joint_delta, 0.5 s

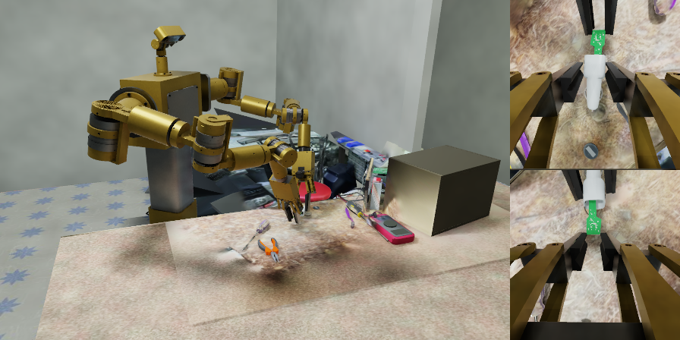R joints -13 74 7 -56 88 61 -26, 495 -33 43, 10 46 -88, 98 -20 1, 19. L joints 10 75 -3 -72 -82 61 27, 509 41 54, 11 -45 -88, -98 11 -18, 31. Camera 836 -1417 755, -32 88 -34, 94 34 0

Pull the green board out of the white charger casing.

R503482493483495498538481 L499503505514517494458469
